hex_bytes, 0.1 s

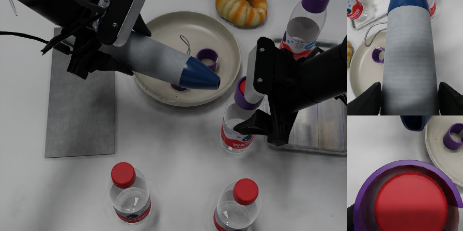R 108 572 300, -56 82 10, 17 0 99, 55. L -59 506 363, 54 84 7, -40 33 -86, 54. Camera 688, 0 89 45, 100 0 0

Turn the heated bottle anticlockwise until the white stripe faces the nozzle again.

7FC8058028008008009AA800800800800800800B3E
